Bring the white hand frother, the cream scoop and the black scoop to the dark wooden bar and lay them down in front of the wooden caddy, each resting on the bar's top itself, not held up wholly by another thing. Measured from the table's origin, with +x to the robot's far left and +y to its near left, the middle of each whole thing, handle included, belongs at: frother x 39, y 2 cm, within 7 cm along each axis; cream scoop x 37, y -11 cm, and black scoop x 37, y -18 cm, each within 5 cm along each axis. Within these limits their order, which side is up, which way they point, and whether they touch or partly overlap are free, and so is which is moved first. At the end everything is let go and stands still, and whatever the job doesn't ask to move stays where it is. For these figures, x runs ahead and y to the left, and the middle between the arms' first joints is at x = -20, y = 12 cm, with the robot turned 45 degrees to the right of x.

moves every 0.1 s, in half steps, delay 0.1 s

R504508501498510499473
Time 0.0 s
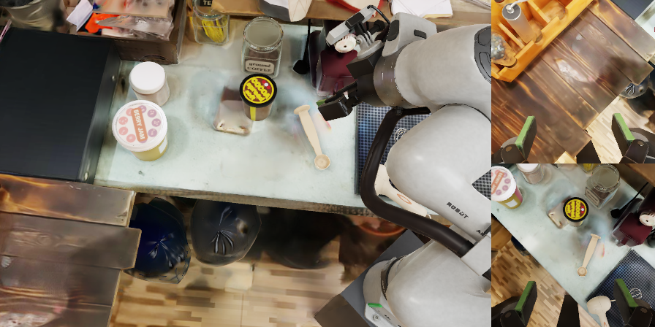C568 R539678356469587539576498565091e624637231 L401677239468587538576500565091e512636135

R512516501495518496473
R520530503492530494476
R523536506491538493486
R526544505488548493495
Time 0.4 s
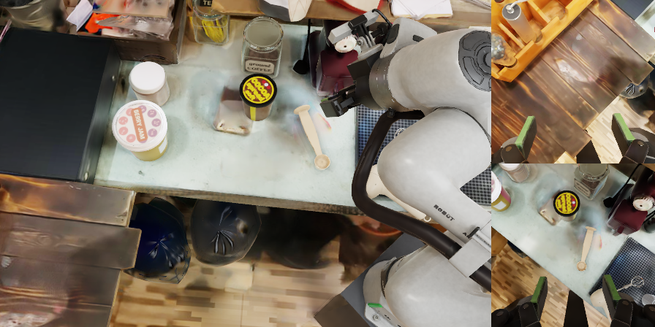C568 R542682356477589540586499552067e619635229 L401677239468587538576500565091e512636135

R530550503486556492500
R533552503488558493500
R533552500489558494500
R534554499490560497500
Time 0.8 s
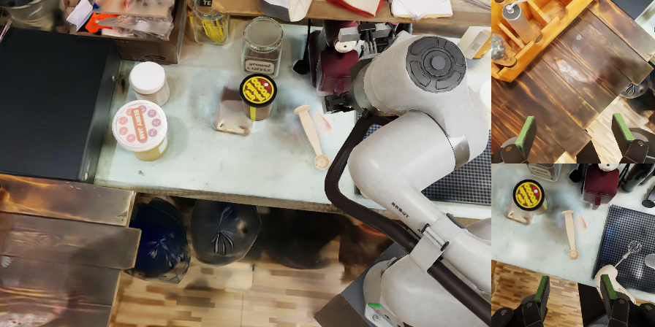C568 R548691357495593537598498519064e608631227 L401677239468587538576500565091e512636135

R534554499490560497500
R532552498491560495500
R532552495491558495500
R531552493494558495500
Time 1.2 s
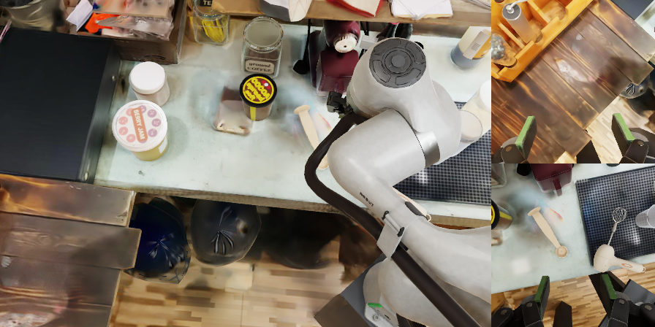C568 R556704356513595527595495469064e593626228 L401677239468587538576500565091e512636135

R531552493495560496500
R532552492495560496500
R531550489495560496500
R531550489497560495500
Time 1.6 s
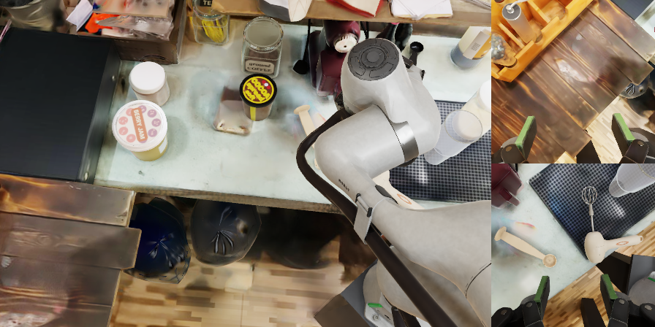C568 R563715354525596514572491431064e582622233 L401677239468587538576500565091e512636135

R530550488497560495500
R530550485498560496500
R530550485498560496500
R528550484498558493500
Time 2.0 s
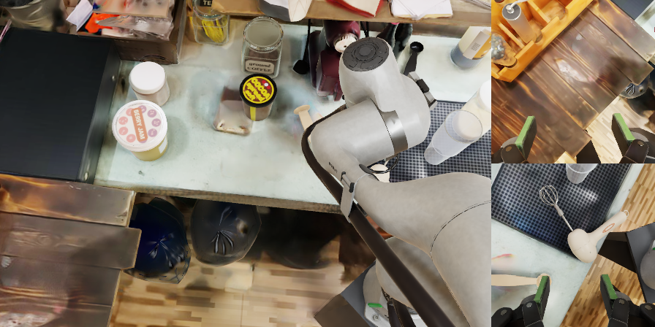C568 R570725351531595499534488407064e573619242 L401677239468587538576500565091e512636135

R529550482498558493500
R526546483498558493500
R525544484498558493500
R520540488499554492500
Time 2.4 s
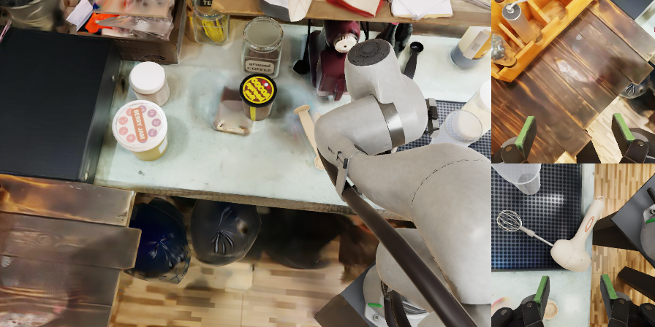C568 R576735346532593484490486401064e567615253 L401677239468587538576500565091e512636135

R516536490499548492500
R513530490499540492500
R513528490496536492500
R511526493498530493500
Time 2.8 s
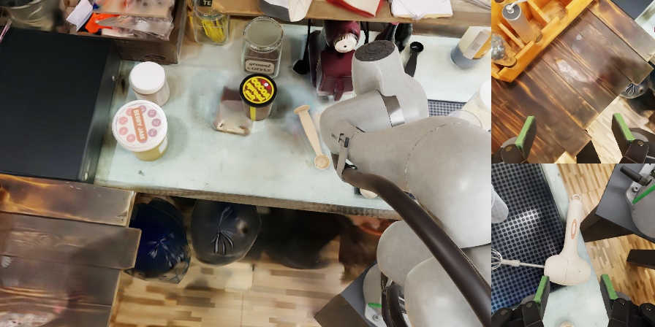C568 R580743343530591472457487411064e566613264 L401677239468587538576500565091e512636135

R509524495498524493500
R509522495499516494500
R509522495501510496500
R504514498
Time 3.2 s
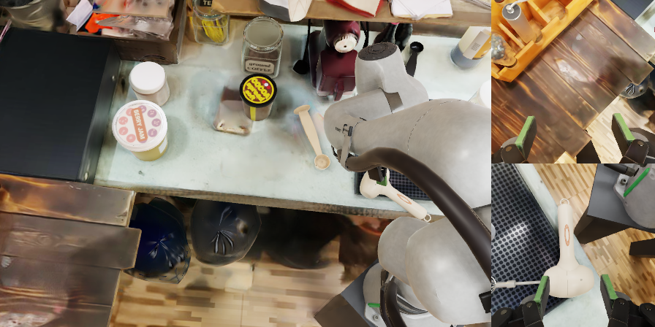C568 R582747342529590466443488419064e566611271 L401677239468587538576500565091e512636135

R501506498
hold
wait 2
R507514498
R515528494
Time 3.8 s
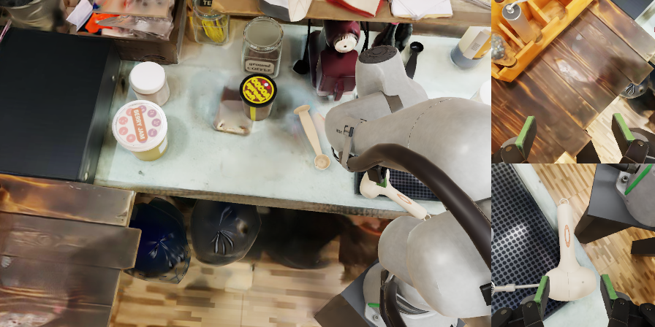C568 R583749341529590466442489420064e567611273 L401677239468587538576500565091e512636135

R524550489503496500500
R529560489504496501500
R525560487504496498500
R521554489503498500500
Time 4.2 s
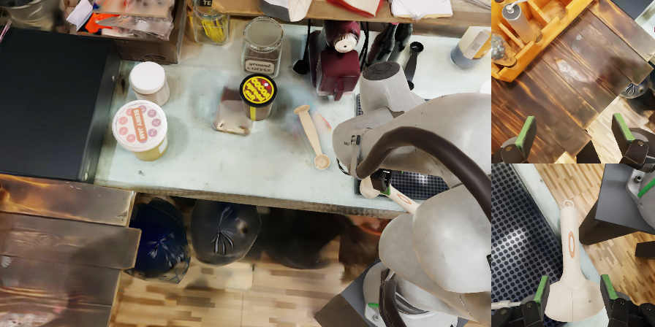C568 R587758339530590468443490418064e569610279 L401677239468587538576500565091e512636135

R515544491503498500500
R515540491503498500500
R512532491
R508528493503500500500
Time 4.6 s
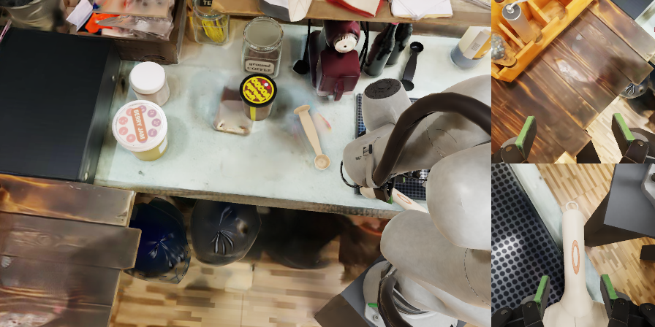C568 R591767337531590470444492417064e574610288 L401677239468587538576500565091e512636135

R505518497
R502514497
R501508498500498500460
R500504500500498500460
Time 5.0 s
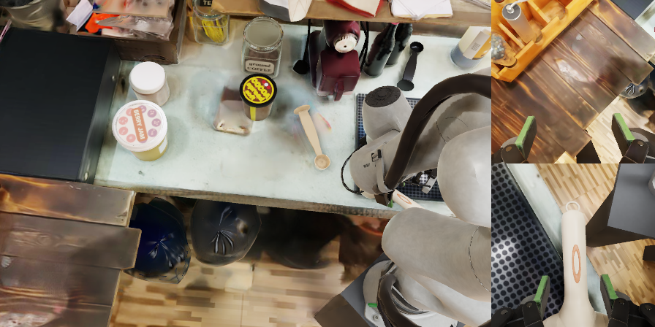C568 R592770336531590471445493417063e578610293 L401677239468587538576500565091e512636135

R497502500502500501460
R497500500502500501460
R500500500500500500460
R501500498500500500468
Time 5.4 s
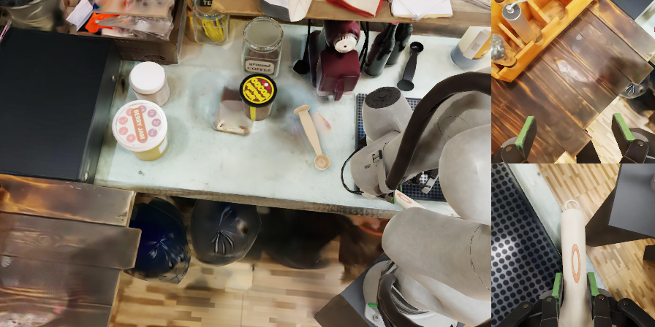C568 R592770336531591472445493417033e578610293 L401677239468587538576500565091e512636135

R500500500500500500468
R500502500500500500468
R495490503
R489478507497498500490
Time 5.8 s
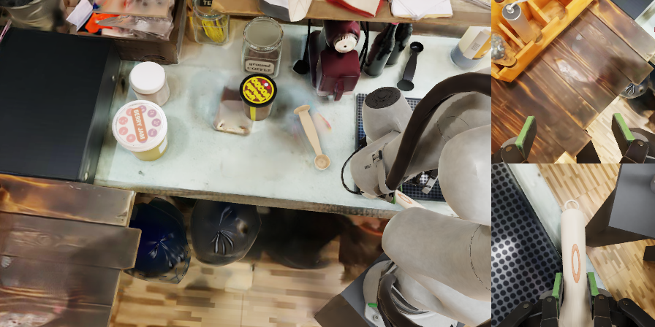C568 R592770336531591472445493417033e578610293 L401677239468587538576500565091e512636135

R475462516494488498490
R464456520494482495490e455500454
R457462519494480495490e466502466
R461468518492480497490
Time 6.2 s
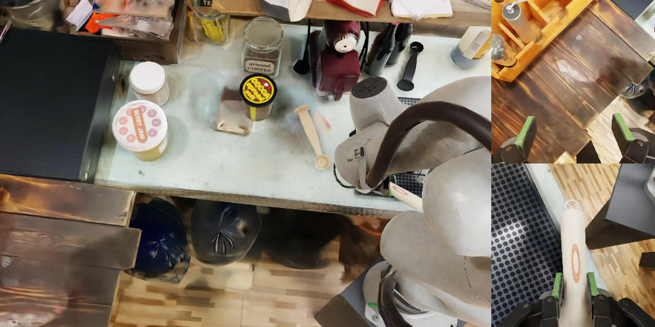C568 R586763339536589472453491412033e572610287 L401677239468587538576500565091e512636135

R467476512494482498490
R471482511496486499490
R485490503498492499490
R496496502
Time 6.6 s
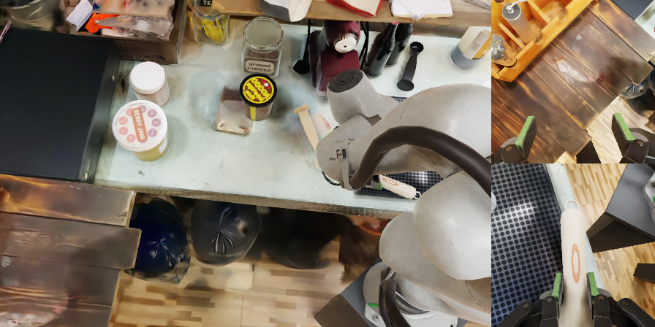C568 R580759342540588474463489408033e569610283 L401677239468587538576500565091e512636135

hold
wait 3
R483492505497492498490
R467484510495482496490
R440472514493470492490
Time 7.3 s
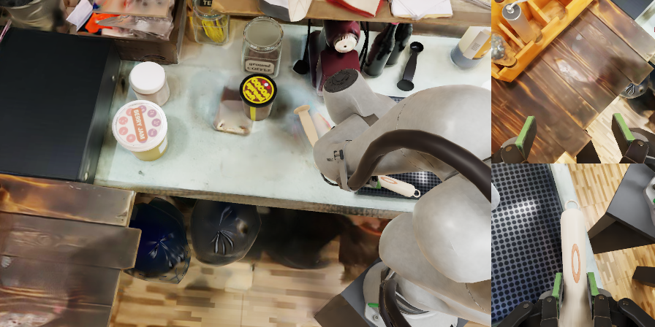C568 R578758343542587475468488406033e569611283 L401677239468587538576500565091e512636135

R429468513492462491490
R405464507491454488490
R389464505491448488490
R378468496492444494490
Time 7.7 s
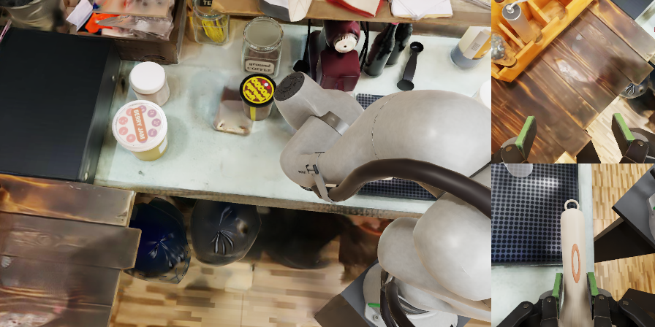C568 R561751345554583485498484401033e567611282 L401677239468587538576500565091e512636135

R378472491492444501490
R381478486491442505490
R381478480491442505490
R382480476489444507490
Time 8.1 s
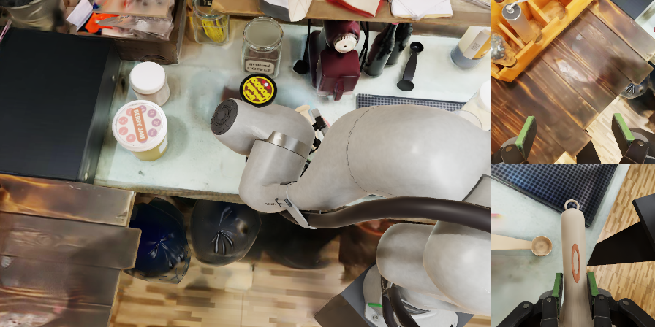C568 R535746343556583505540478411033e566611282 L401677239468587538576500565091e512636135

R385478478489444507490
R387478475491442505490e504500521
R388478471492442507490e503502525
R391478468492442507490
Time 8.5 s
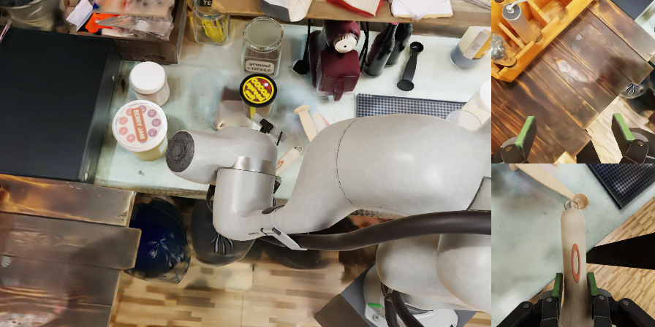C568 R510741337546586521575475439033e566611283 L401677239468587538576500565091e512636135

R392476469492442507490
R393476467492442507490
R393478464492442507490
R394478460494442508490e495506542
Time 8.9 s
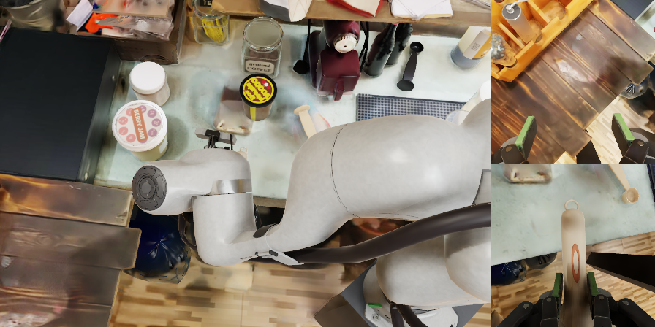C568 R487737330529590533595477478033e565612287 L401677239468587538576500565091e512636135

R393478454494442508490e493508548
R395480453494442508490
R396482451494442508490
R392482446495442509490
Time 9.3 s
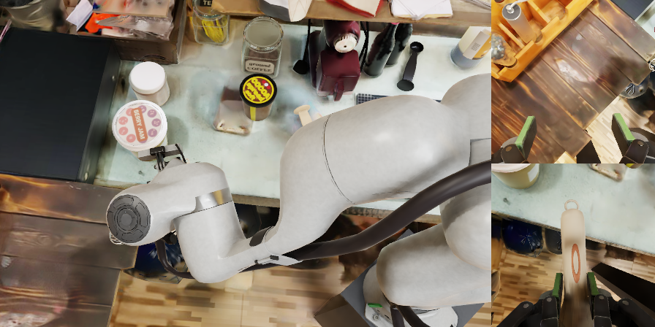C568 R465732320508593537596482522033e564614295 L401677239468587538576500565091e512636135

R391482448495442509490
R391488445495442509490e462526542
R389492441495442509490e455530538
R386496438500442510490
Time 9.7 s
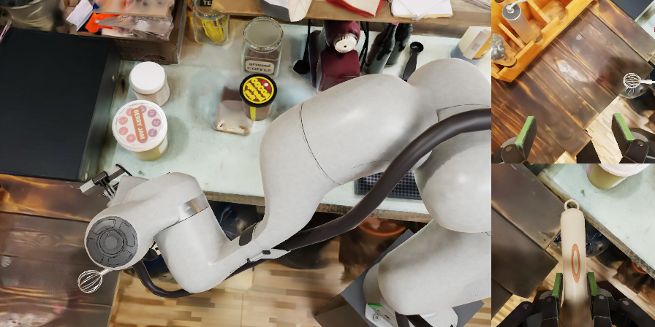C568 R442729308487594532578490562033e557619305 L401677239468587538576500565091e512636135

R383498436500442510490
R381506437500444510490
R384506440501446511490
R392508443504452511490e433552508
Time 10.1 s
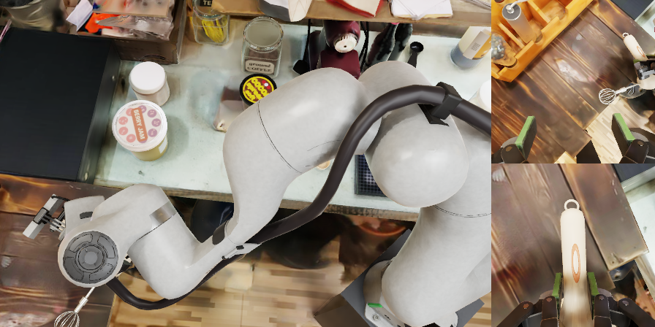C568 R418728295468592522545494589033e546628313 L401677239468587538576500565091e512636135

R399508444504456511490e437550499
R407510453503460510490
R413514455501464508490
R426520465501470508490
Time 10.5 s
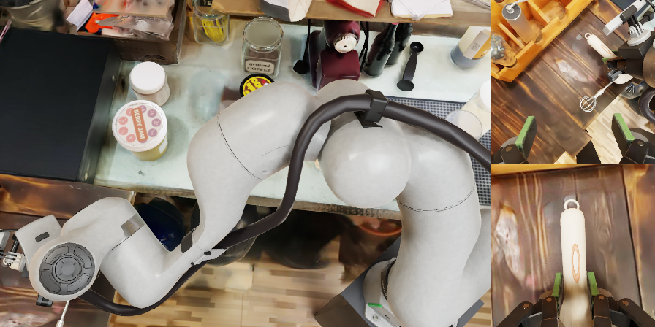C568 R401730285456589514519494598033e534638314 L401677239468587538576500565091e512636135

R432520464501474508490
R448526469501478506490
R457534477502484504490
R474534487500490503490e476526489
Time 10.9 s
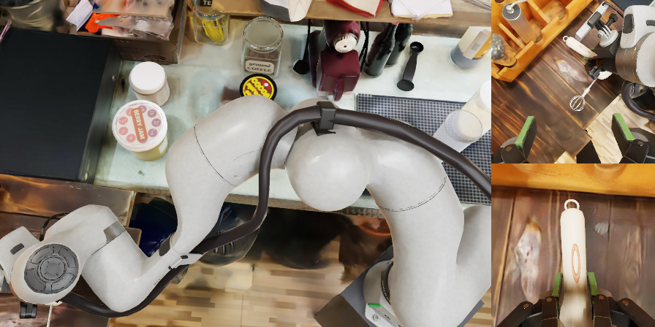C568 R386736278450587504498494600033e525650315 L401677239468587538576500565091e512636135

R484530488500494503490
R492520494
R495516496
R495508496499500502532
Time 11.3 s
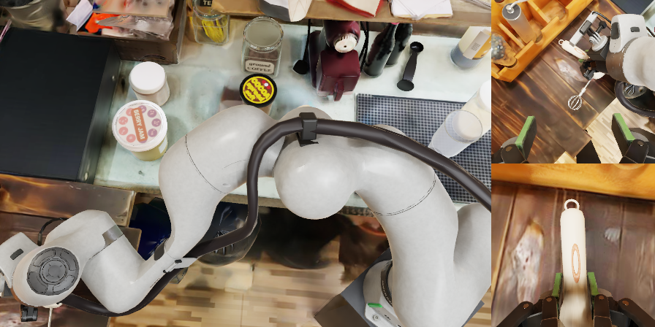C568 R384742276449586503494493600033e522654314 L401677239468587538576500565091e512636135

R497502498499500502532
R498500496500500500532
R501502496500500500524
R501502496500498500515
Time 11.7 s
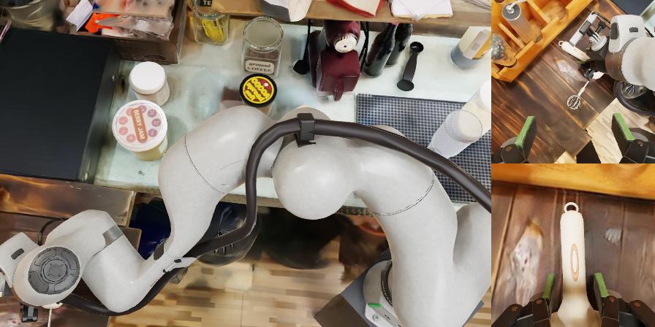C568 R383742276449586502494494600050e521654314 L401677239468587538576500565091e512636135

R500500497500498500506
hold
hold
R507482498
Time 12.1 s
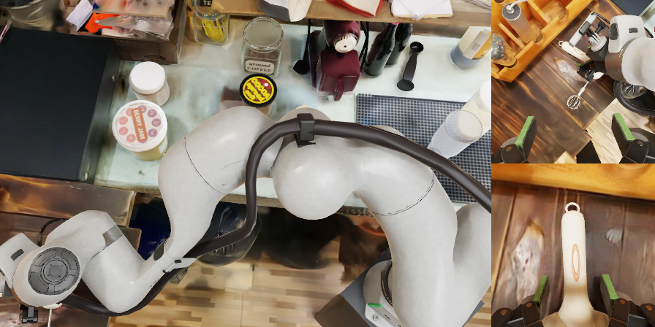C568 R383742276449586502494494600065e522654314 L401677239468587538576500565091e512636135

R511462499
R526434505496502499500
R536420513493504499500
R552430528488506499500
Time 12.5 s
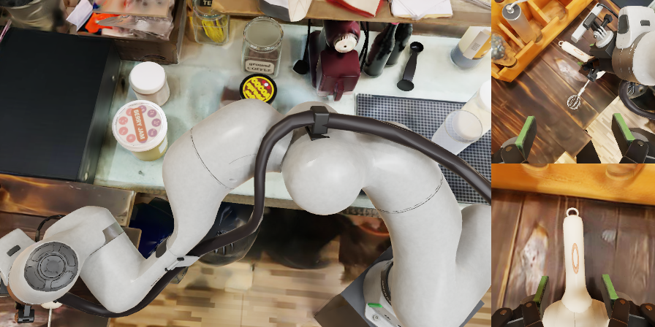C568 R386733276448586501495496600065e526649315 L401677239468587538576500565091e512636135

R561446535486508499500
R583474553484512495500e577442528
R598488567486514492500e587440522
R610506576490516487486
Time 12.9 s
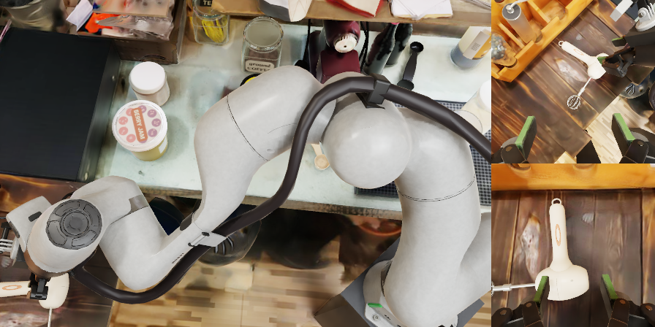C568 R399724286450587496503506600065e539639321 L401677239468587538576500565091e512636135

R609514575493516487486
R609526578493518487488
R606524578494520488500
R606522576494522488500e574458487
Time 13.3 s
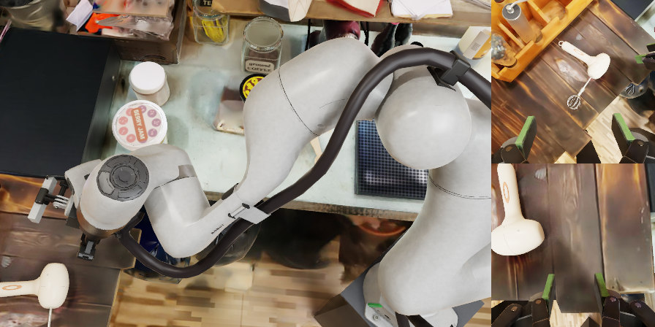C568 R421727303458591497518511598050e556630324 L401677239468587538576500565091e512636135

R606524576495522486500e569460477
R606524576497522488500
R606524576496524489500
R606526576496526489500
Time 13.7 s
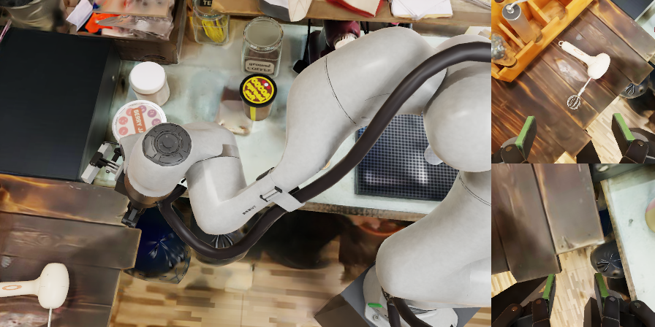C568 R443732319467594501536512593050e570623321 L401677239468587538576500565091e512636135

R607526574497526490500
R608524570497528490500
R608524570497528490500e550476465
R608524570497526490500e546480465
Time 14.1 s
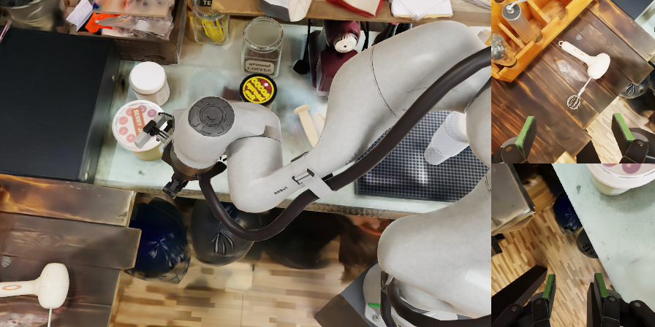C568 R465738336475597504555511583050e582619318 L401677239468587538576500565091e512636135

R609522568500526490500
R612522565500528490500
R613524566499530492500
R612520565499530492500
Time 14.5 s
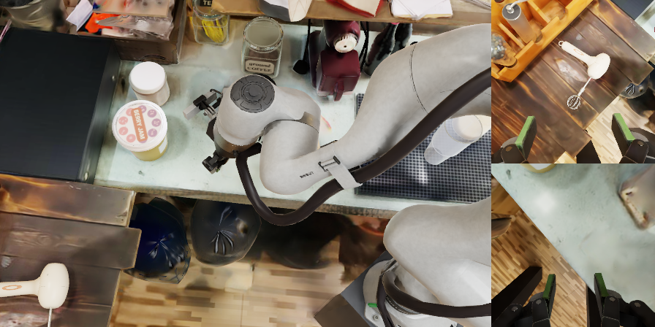C568 R488743350483598507572507569050e591616313 L401677239468587538576500565091e512636135

R614518562499528492500
R615514557501528493500
R613512553501528496500
R605508544502526497500
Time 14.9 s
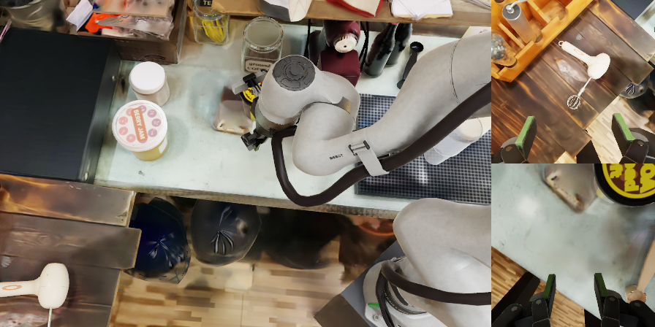C568 R509746363490599509584504554050e600616309 L401677239468587538576500565091e512636135

R597504538502524497500
R582500529502520497500
R574500525502518497500
R559502518503516500500
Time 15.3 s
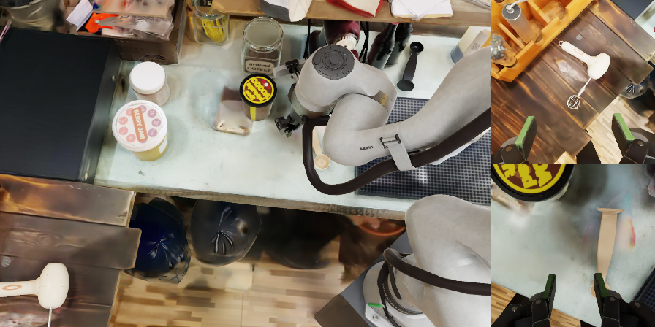C568 R531747372494599513593501536050e609616303 L401677239468587538576500565091e512636135

R552506515503512500500
R532510507503506500500
R519512508501504498500
R506510502
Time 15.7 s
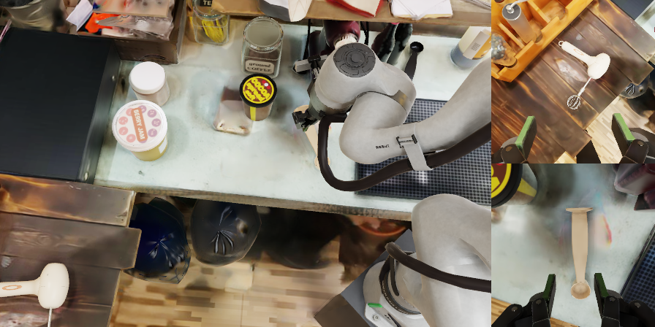C568 R540748375495599515596500529050e612616301 L401677239468587538576500565091e512636135

R502506501
hold
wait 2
R501522506
R501542511
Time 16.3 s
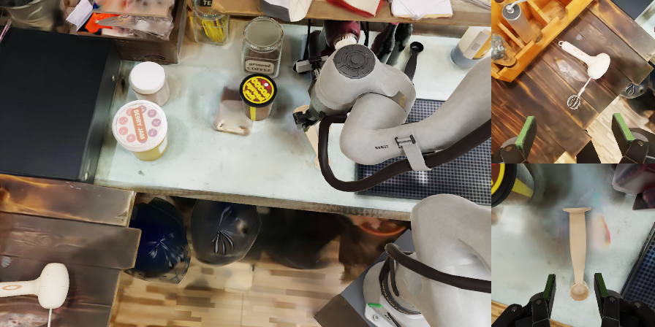C568 R541750375496599515596500528050e610616302 L401677239468587538576500565091e512636135

R500560516
R499566517
R499564514
R500560513
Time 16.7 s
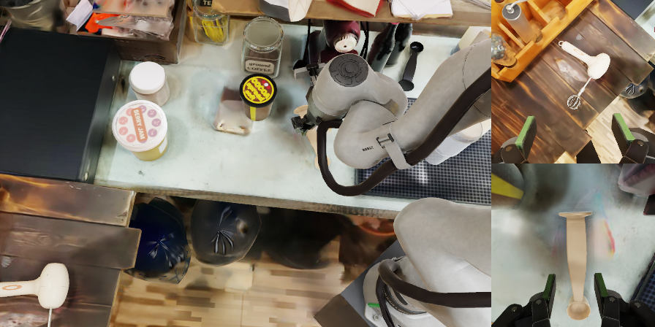C568 R541761378496599515596500528050e598616309 L401677239468587538576500565091e512636135

R501552511
R500540510
R499524507
R496518502
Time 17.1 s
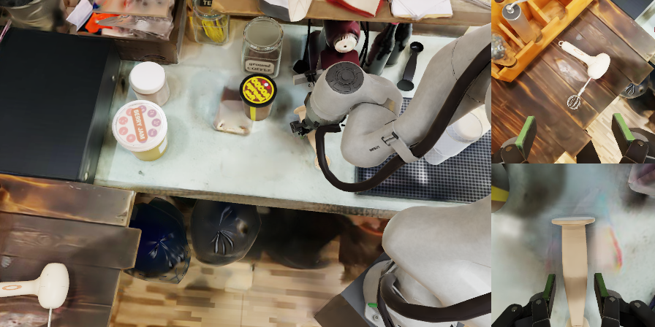C568 R541770380496599515596500528050e599621320 L401677239468587538576500565091e512636135

R499508502500502500460
R500504500500502500460
R500502500500500500460
R501502498500500500463
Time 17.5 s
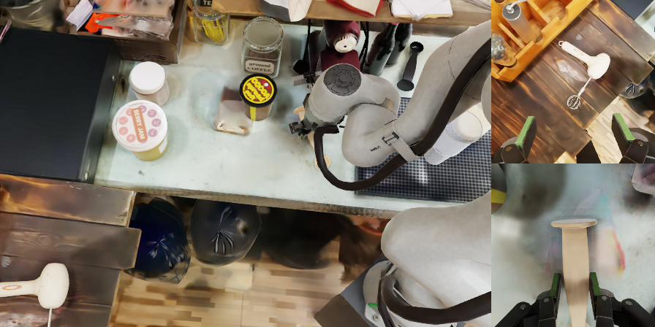C568 R541772380496599515596500528037e599622322 L401677239468587538576500565091e512636135

R501500498500500500472
R501500498500500500472
R498490493501498498472
R494478488
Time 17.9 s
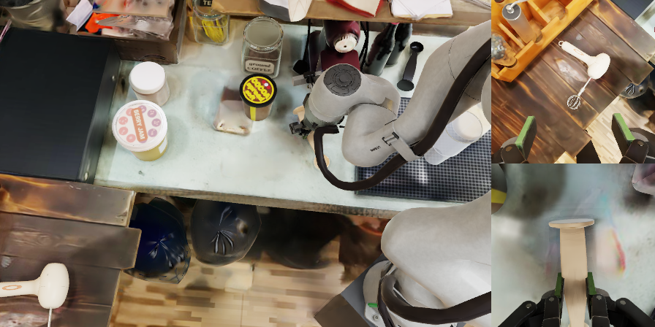C568 R541771380496599515596500528029e598622321 L401677239468587538576500565091e512636135

R481472470501496493490
R469476458499492489490
R460486454497492488490
R461492462499492489490
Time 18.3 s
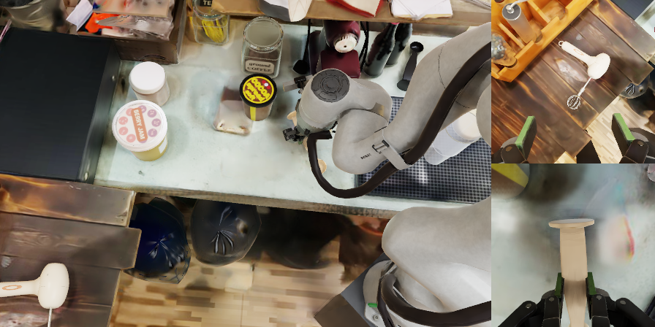C568 R536767374500599515595495532029e593618316 L401677239468587538576500565091e512636135

R469496471499492492490e469492488
R473498476501494493490e470494489
R487496490
R498500496
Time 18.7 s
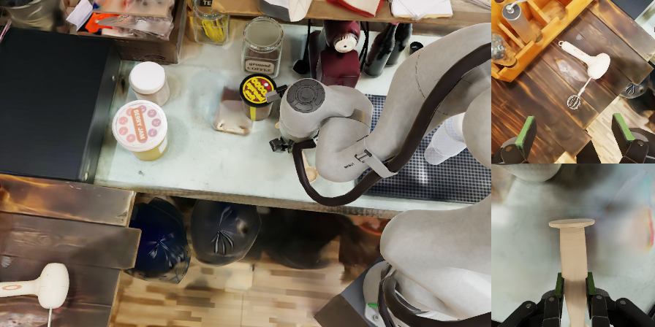C568 R529766368505599515592489537029e587617313 L401677239468587538576500565091e512636135

R504500501
hold
hold
hold
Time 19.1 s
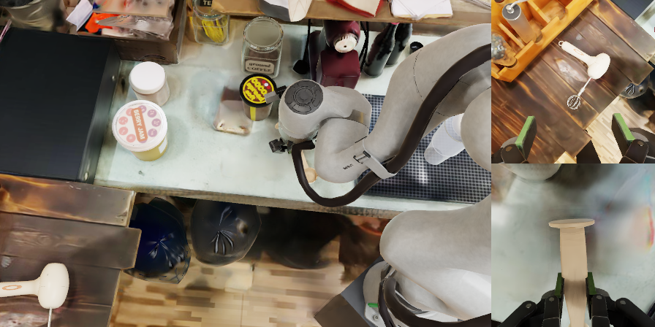C568 R530766368506599515592489537028e587616313 L401677239468587538576500565091e512636135

hold
R483498489500496497490
R466496476499492494490
R436488462499486492490
R420482460502484491490
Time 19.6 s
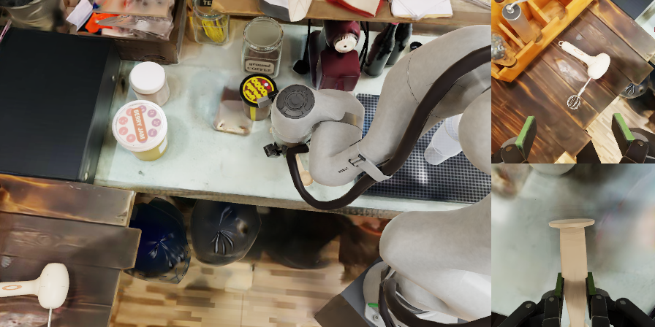C568 R525766364507599515590487541028e585616313 L401677239468587538576500565091e512636135

R398470458502480491490
R388462455501478493490
R378452458500476497490e462502496
R381450460501476498490e461502495
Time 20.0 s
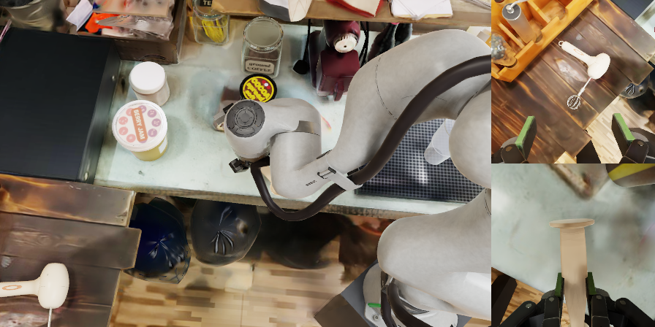C568 R503759355509598518582483555028e578617313 L401677239468587538576500565091e512636135

R382448459503476500490
R385444458504478501490
R385446456502478504490
R386448454499478504490
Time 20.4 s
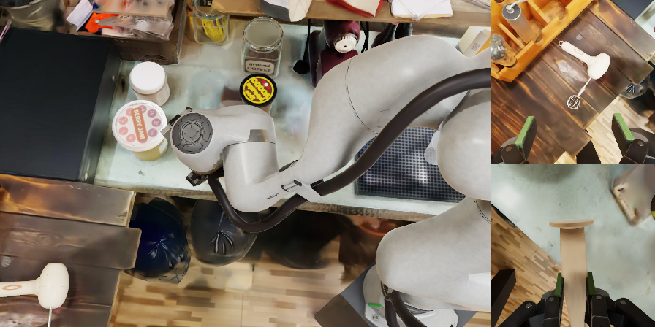C568 R478747345504598521571482569028e571618312 L401677239468587538576500565091e512636135

R383450451499476504490
R381450455498476506490e453520514
R379460456496476505490e444528517
R377466452493476505490
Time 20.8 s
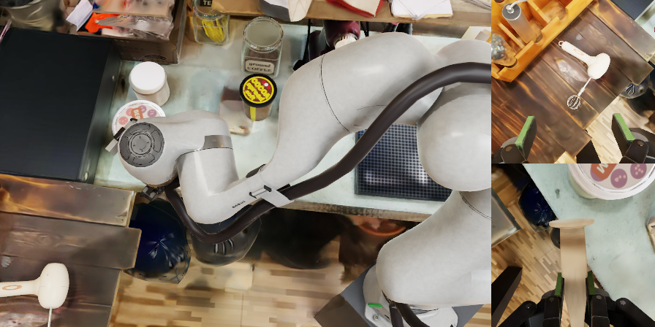C568 R453737335495598520558486581028e563622317 L401677239468587538576500565091e512636135

R375474452492476504490
R372482458492474507490
R374492457493474505490
R377496452495476503490e413560498
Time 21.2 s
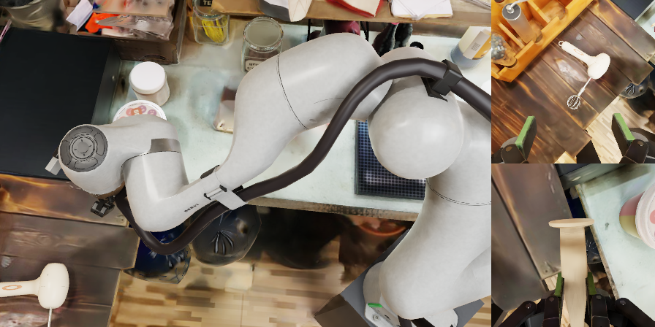C568 R427731324487598513541494591028e550631322 L401677239468587538576500565091e512636135

R388502455496480502490e414558483
R396504454498482503490
R412508454497484500490
R421510455497484498490
